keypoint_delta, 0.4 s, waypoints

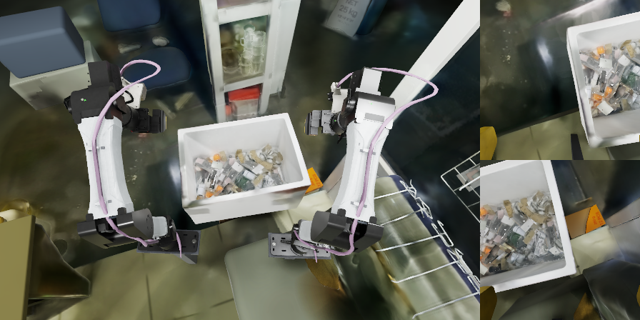R 266 580 427, 0 88 47, 100 2 -4, 94. L -277 571 433, -1 87 48, 100 1 0, 94. Camera 1212, 1 88 48, 100 -1 0

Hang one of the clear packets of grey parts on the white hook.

R485515505529501499471499501
